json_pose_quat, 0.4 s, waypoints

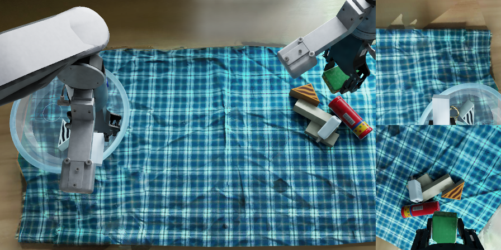R 499 -255 89, -11 4 -99, 92 37 -9, 42. L 426 178 79, -8 15 -99, 9 99 14, 28. Camera 146 -8 865, 34 3 -94, -6 -100 -5
{"right": {"position": [0.499, -0.255, 0.089], "rotation": [0.056, -0.561, -0.826, 0.016], "gripper": 0.042}, "left": {"position": [0.426, 0.178, 0.079], "rotation": [0.042, -0.042, -0.995, -0.074], "gripper": 0.028}}

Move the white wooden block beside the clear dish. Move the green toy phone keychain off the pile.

{"right": {"position": [0.524, -0.290, 0.041], "rotation": [0.069, -0.494, -0.866, 0.034], "gripper": 0.030}, "left": {"position": [0.390, 0.156, 0.077], "rotation": [0.030, 0.201, -0.979, -0.010], "gripper": 0.016}}
